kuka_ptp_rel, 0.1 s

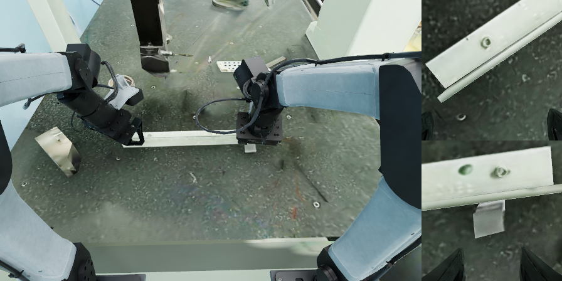R joints 22 96 61 -39 8 26, 333 -123 68, 31 -3 -95, -10 -100 -1, 44. L joints 2 94 64 -45 16 31, 341 199 90, 25 -26 -93, -52 -85 10, 88. Camera -81 4 569, 64 -2 -77, -3 -100 1

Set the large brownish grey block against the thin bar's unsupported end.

R: GRIP(44.8)
L: PTP_REL {A1 0.88, A2 -0.69, A3 -0.75, A4 0.44, A5 -1.03, A6 -2.79}
L: GRIP(88.4)
